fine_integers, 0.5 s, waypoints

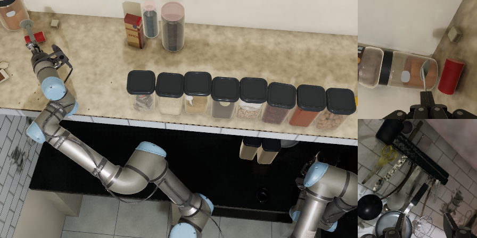R 538 -236 451, 97 -13 23, -24 -80 56, 50. L 476 1059 986, 72 65 -24, -2 -34 -94, 2. Camera -325 240 2228, 45 12 -89, 27 -96 0
53816,-23604,45123,16170,3945,19555,5019,47594,105903,98571,-18002,5561,-7570,193

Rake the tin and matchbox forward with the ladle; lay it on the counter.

53824,-23578,45135,16171,3946,19554,5045,47657,105998,98359,-17937,5591,-7560,4
